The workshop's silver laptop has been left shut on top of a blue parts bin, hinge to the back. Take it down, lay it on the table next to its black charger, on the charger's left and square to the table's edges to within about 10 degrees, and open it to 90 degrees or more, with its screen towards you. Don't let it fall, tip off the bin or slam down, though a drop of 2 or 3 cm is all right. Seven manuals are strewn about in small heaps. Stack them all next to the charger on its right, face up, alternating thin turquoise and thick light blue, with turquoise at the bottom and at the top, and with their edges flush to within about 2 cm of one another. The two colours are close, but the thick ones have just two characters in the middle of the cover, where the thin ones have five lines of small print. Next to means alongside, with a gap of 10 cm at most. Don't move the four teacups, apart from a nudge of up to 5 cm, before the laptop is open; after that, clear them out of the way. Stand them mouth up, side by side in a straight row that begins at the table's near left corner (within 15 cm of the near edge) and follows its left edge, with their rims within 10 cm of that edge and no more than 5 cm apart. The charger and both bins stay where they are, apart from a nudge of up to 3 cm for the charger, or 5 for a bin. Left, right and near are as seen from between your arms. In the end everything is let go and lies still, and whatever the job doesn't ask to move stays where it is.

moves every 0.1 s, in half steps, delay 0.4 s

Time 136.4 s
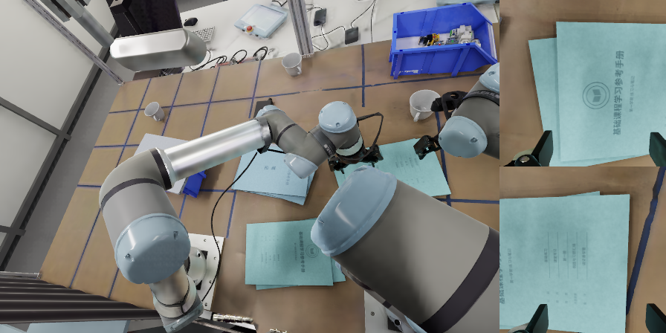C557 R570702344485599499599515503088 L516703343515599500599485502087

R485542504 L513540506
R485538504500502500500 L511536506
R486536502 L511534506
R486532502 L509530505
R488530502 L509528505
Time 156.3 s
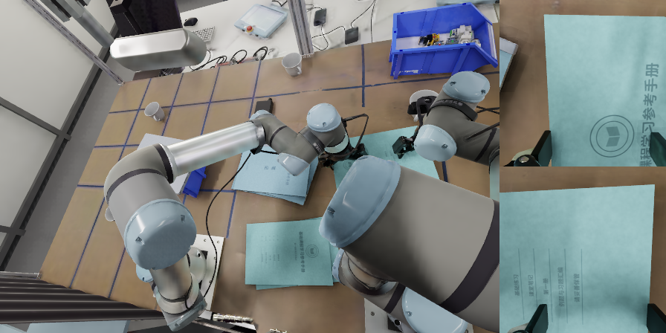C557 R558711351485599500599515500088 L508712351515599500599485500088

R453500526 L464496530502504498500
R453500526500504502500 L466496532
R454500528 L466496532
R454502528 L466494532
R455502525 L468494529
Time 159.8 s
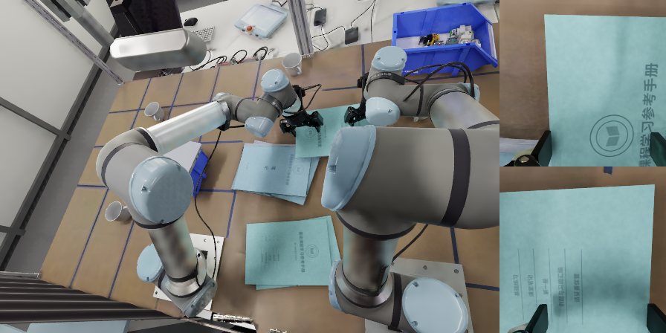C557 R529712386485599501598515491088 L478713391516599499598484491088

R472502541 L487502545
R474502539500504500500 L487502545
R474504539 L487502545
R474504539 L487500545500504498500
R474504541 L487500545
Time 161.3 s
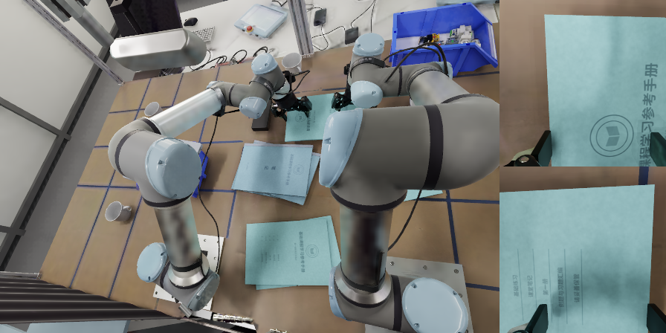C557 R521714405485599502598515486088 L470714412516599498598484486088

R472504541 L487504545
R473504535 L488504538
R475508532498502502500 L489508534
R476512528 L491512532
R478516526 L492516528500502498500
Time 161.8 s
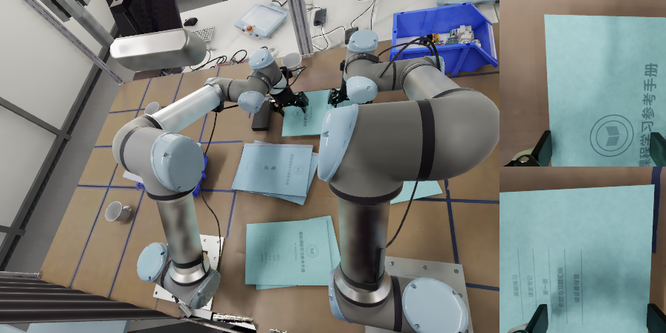C557 R518715411485599503598515485088 L468715419516599498598484485088

R481520519 L495520521
R483524511 L498524512
R487522506 L503522508
R490522504 L505522503
R490520502 L504522501
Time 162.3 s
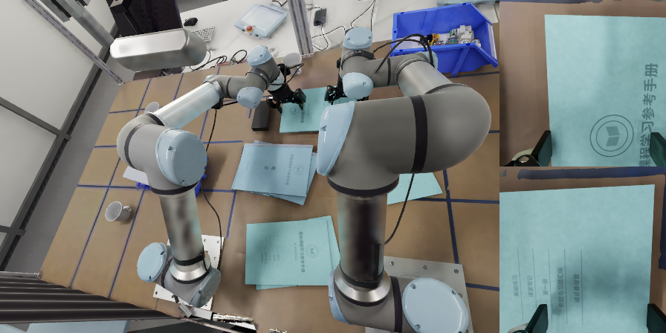C557 R516716416485599502598515484088 L465716424515599498598485484088

R490520500 L504520499
R490518500 L504518497
R490518498 L506518497
R490518498 L506518497
R490516498 L506516497
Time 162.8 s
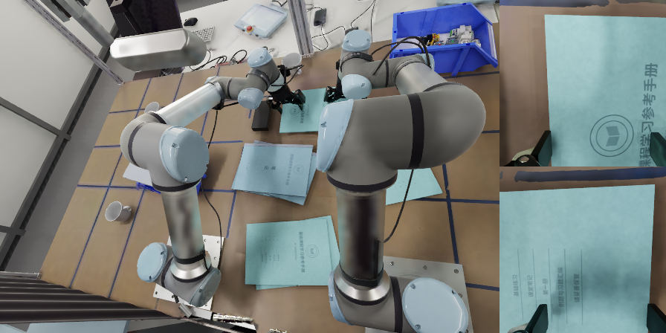C557 R515719417485599502598515484088 L465719425516599498597484484088

R490516498 L506516497
R490514498 L506514497
R490512498 L506512497
R490512498 L506512497
R491512497 L506510497
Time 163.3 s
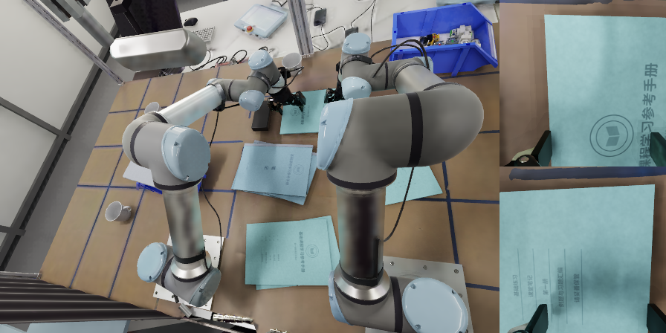C557 R515722417485599502598515484088 L465722426516599498597484484088

R491510497 L506510497
R490510498 L506510497
R490510498 L506510497
R490510498 L506510497
R490510498 L506510497
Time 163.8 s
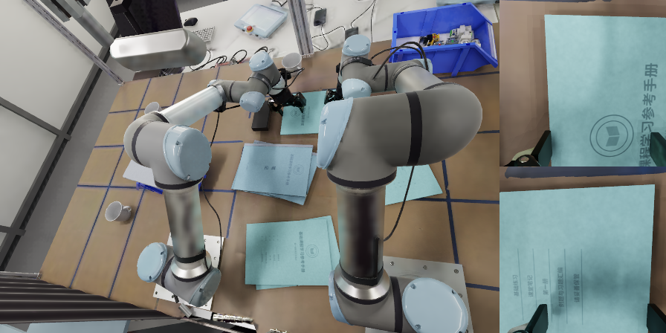C557 R515723417485599502598515484088 L465724426516599498597484484088

R490510498 L506510497
R490510498 L506510497
R490510498 L506510497
R491510497 L506510497
R491508497 L506508497
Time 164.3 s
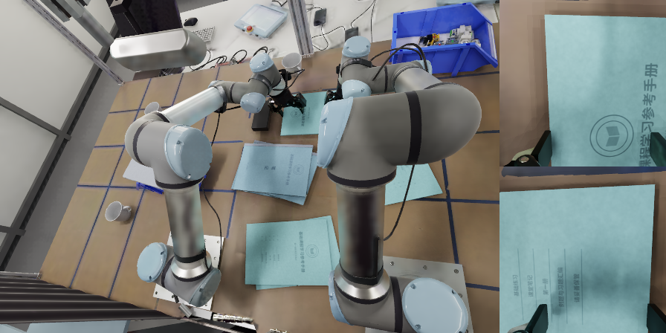C557 R515725417485599502598515484088 L465725426516599498597484484088

R491506497 L506504497
R490504498 L506502497
R490502498 L506502497
R490502498 L506502497
R490502498 L506502497
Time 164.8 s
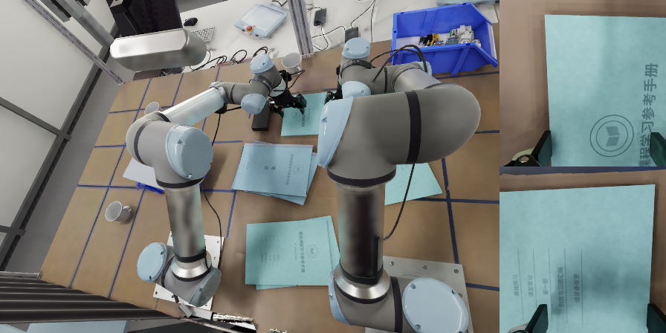C557 R515726417485599502598515484088 L465726426516599498597484484088

R491502497 L506502497
R491502497 L506502497
R493502497 L502500498
R495502497 L500500498
R501502496 L494500499
R507500495 L490500500
R511498494 L484498501
R517496495 L480494503
R515474496 L482472503
R512452496 L486450502
R508432497 L490432502
R504418497 L494420501
R502432500 L496434503
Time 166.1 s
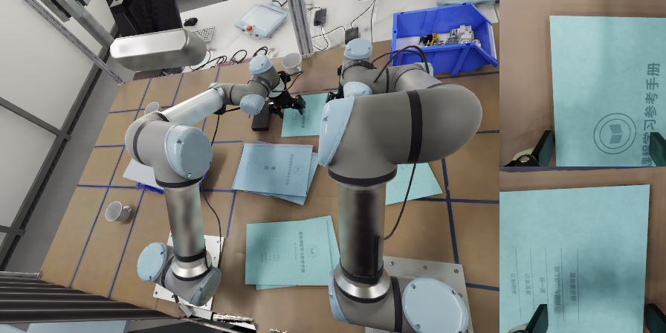C557 R516726417485599502597515484088 L463727426516599498597484484087

R500452500 L498452502
R500470500 L498470502
R498484500 L498484502
R498490500 L500490502
R500498500 L500498500
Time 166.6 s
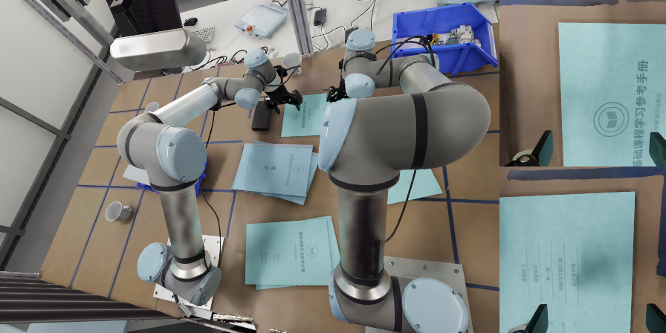C557 R517718416485599502597515484088 L462718426516599498597484484087

hold
R500504500 L500504500
R500504500 L500506500
R500504500 L500506500
R500506500 L500506498
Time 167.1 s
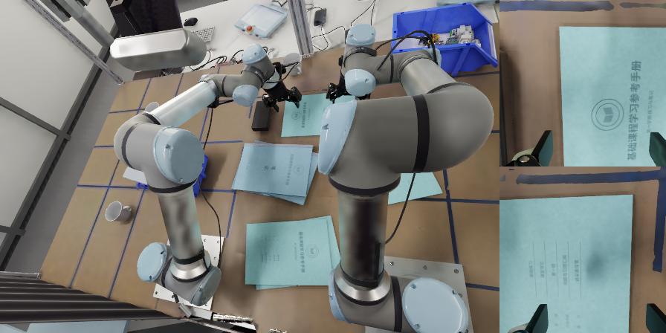C557 R517714416484599502597516484088 L462715426516599498597484484087

R500506500 L500506498
R500506498 L500506498
R500506498 L500504498
hold
hold
hold
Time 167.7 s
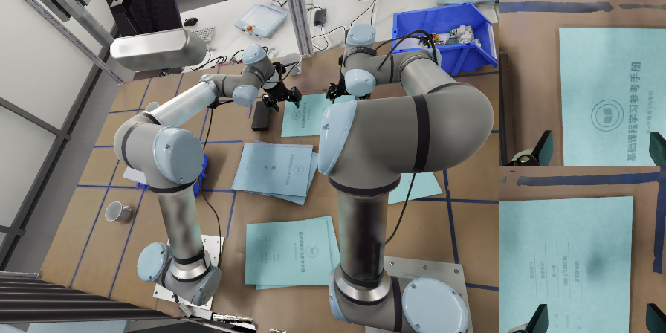C557 R517714417484599502597516484088 L462715426516599498597484484087

L491494495
L469480481
L434462456500502500500
L397440427500504500500
L362426392
L336422358500506500500
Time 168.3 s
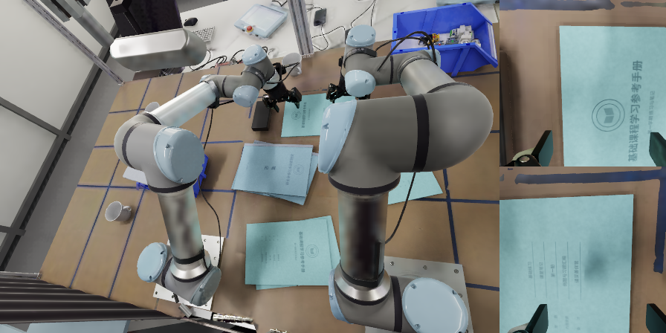C557 R517715416484599502597516484088 L462716425516599498597484484087

L321426326500506500500
L360446356
L359458338502506500500
L365472327502506500500
L367484310502506500500
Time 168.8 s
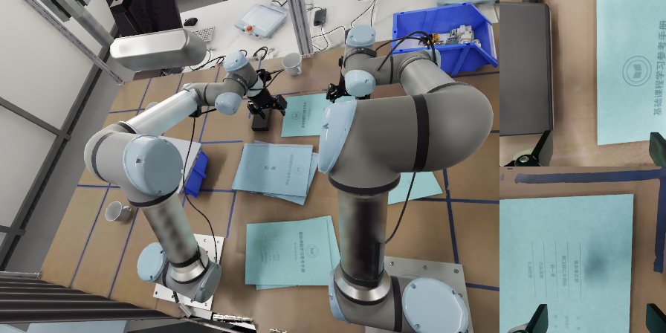C557 R517715416484599502597516484088 L446708413516599497597484482087

L377494309502506500500
L396504328
L424508366
L452506412
L472504450
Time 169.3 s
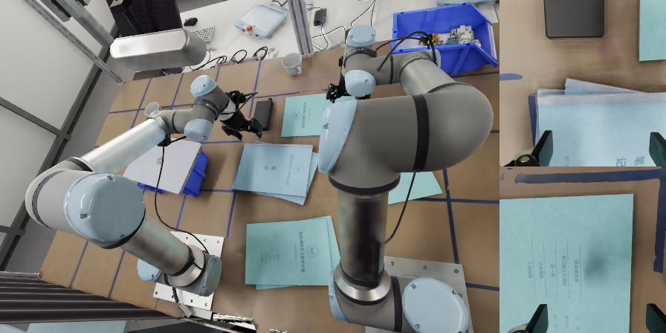C557 R517715416484599502597516484088 L423702387516599496597484479087

L486500474
L492500489
L497498496
hold
hold
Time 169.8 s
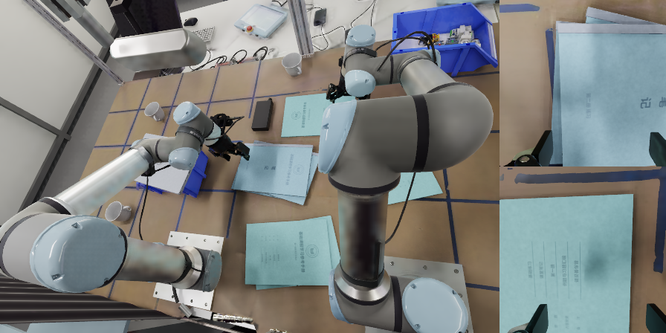C557 R517715416484599502597516484088 L413703369516599496596484478087

R482494487
R431478450500502500500
R366458394500504500500
R302442325500508498500
R328450345500506498500
R306448296500508500500
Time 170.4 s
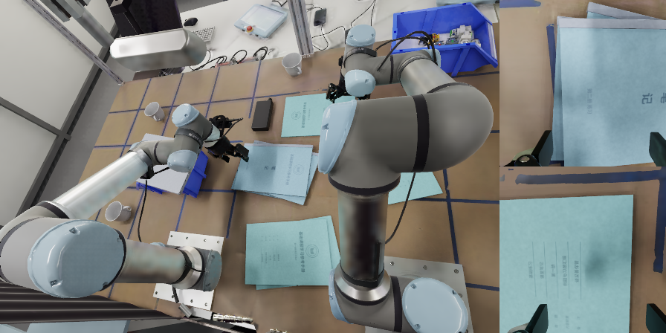C557 R517715416484599502597516484088 L412702368516599497596484478087

R360464342
R345464298
R346468269500506500500
R379478308
R393482306
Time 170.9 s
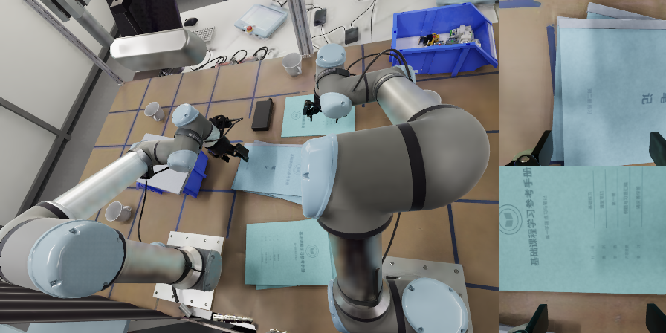C557 R493707395485599503597515481088 L412702368516599497596484478087

R423490342500504500500
R448496387
R468498426
R484502460
R493502479
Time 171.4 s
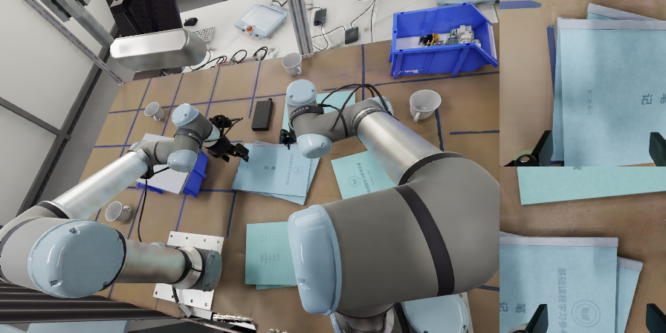C557 R472702366485599504596515479088 L412702368516599497596484478087

R498502488
R499502494
R499502496
hold
hold
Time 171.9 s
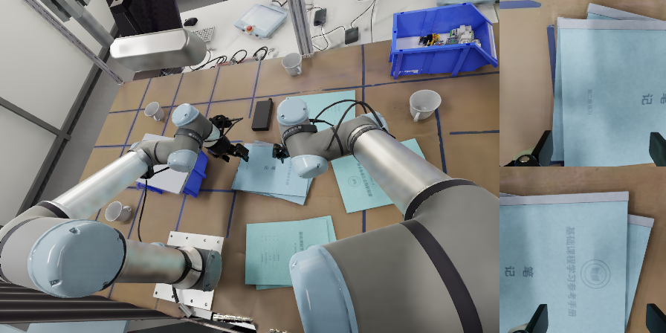C557 R467701355485599504596516478088 L412702368516599497596484478087

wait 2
R501512504 L500512502
R501524508 L501524506
R502536510 L502534510
R504536510 L501536508
R504540512 L502538510
R504542512 L502542510
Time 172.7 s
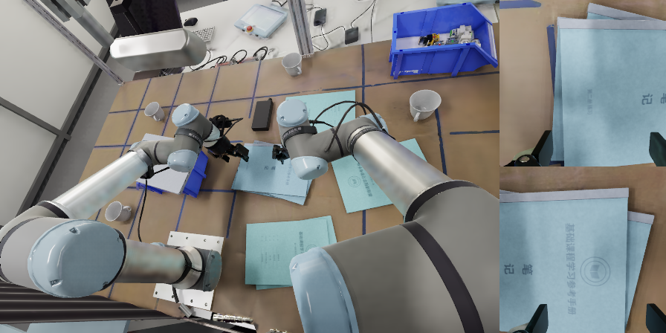C557 R467702355485599504596516478088 L412703368516599497596484478087

R502544512 L500544510
R502546512 L500546512
R502544512 L500544510
R502542510 L500542510
R503534508 L499532508
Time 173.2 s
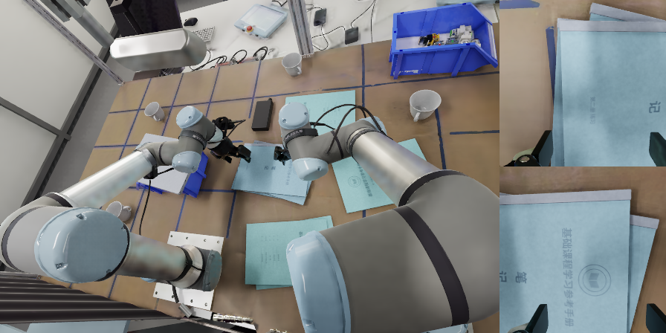C557 R467707356485599504596516478088 L412708369516599497596484478087

R503532506 L499530506
R503530504 L499528504
R503528504 L499528504
R500522502 L498522502
R500522502 L498522502
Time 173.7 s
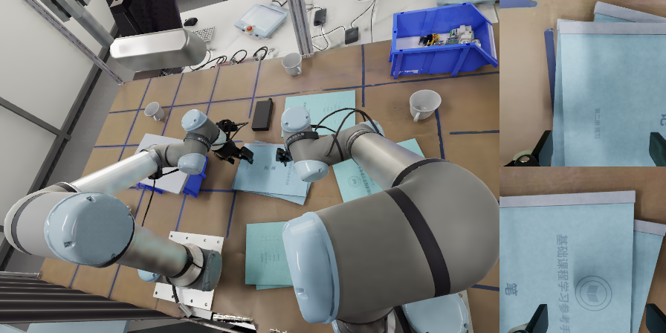C557 R467713358485599504596515478088 L413714371516599497596484477087

R500520502 L500520500
R500518500 L500518500
R500516500 L500516500
R500516500 L500516500
R500512500 L500512500
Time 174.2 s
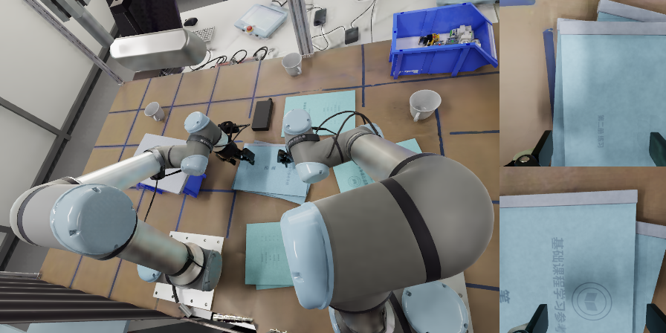C557 R467717358485599504596515478088 L413718371516599497596484477087

R500512500 L500512500
R498512500 L500510500
R498512500 L502510500
R498512500 L502510498
R496512501 L504510497
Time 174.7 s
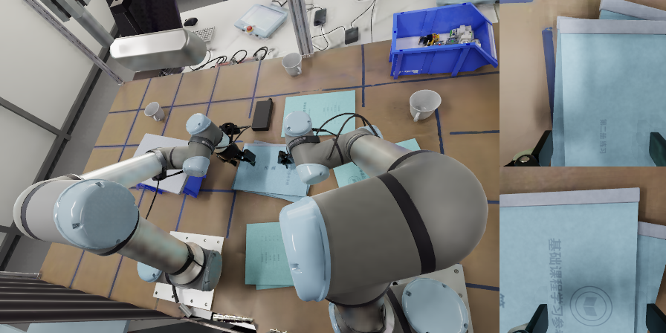C557 R467719358485599504596515478088 L413720371516599497596484478087

R496510501 L504510497
R496508501 L504508497
R496508501 L504508499
R496506501 L504508499
R496506501 L502506500
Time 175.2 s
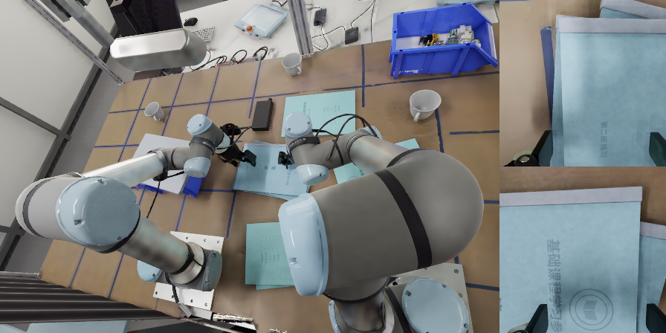C557 R467721358485599504596515478088 L413721371516599497596484478087

R496504501 L504504499
R494502503 L506504497
R496500503 L506502497
R494498503 L506502497
R494498503 L506502499
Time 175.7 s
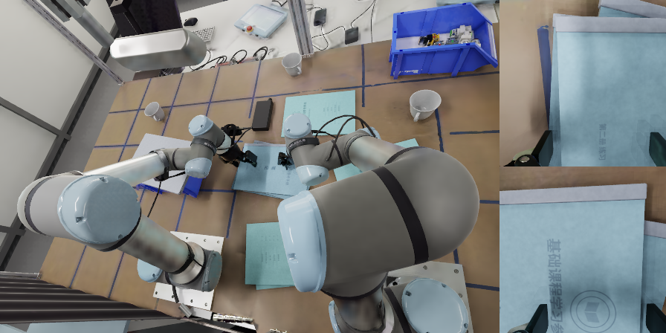C557 R466722358485599504596515478088 L413722371516599497596484478087

R494498503 L506502499
R494498503 L506502499
R492498503 L506500499
R494500503 L506500499
R494500503 L506500501
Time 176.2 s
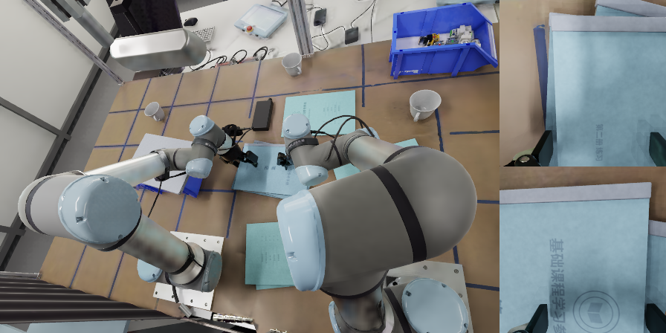C557 R466722358485599504596515478088 L414722371516599497596484478087

R496500503 L504500501
R496498503 L504500501
hold
hold
hold
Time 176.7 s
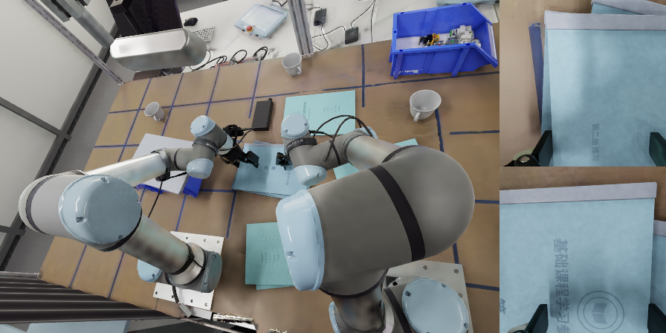C557 R465722359485599504596515478088 L415723370516599497596484478087

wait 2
R496496503 L502496500
R496492503 L504492499
R496482503 L504482499
R496470503 L504470499
R496450503 L504452499
R494434503 L502438500
R494432503 L502438500
R494436503 L502440500
R496452503 L504456499
